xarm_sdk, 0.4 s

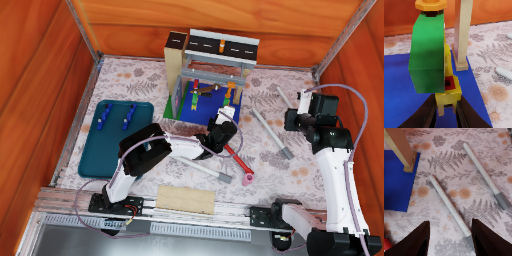R 308 -307 253, 70 1 -72, 0 -100 -1, 41. L 376 -90 116, 93 -22 -31, -23 -97 -2, 20. Camera -135 19 940, 47 2 -88, 8 -100 2
right.set_servo_cartesian([308.4, -306.5, 253.3, -179.6, -44.1, -0.2])
right.set_gripper_position(381)
left.set_servo_cartesian([376.1, -90.3, 115.6, -176.5, -72.2, -16.8])
left.set_gripper_position(183)

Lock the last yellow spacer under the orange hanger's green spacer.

right.set_servo_cartesian([308.7, -306.3, 253.6, -179.6, -44.1, -0.2])
right.set_gripper_position(392)
left.set_servo_cartesian([382.3, -99.9, 117.6, -178.3, -73.1, -8.8])
left.set_gripper_position(0)
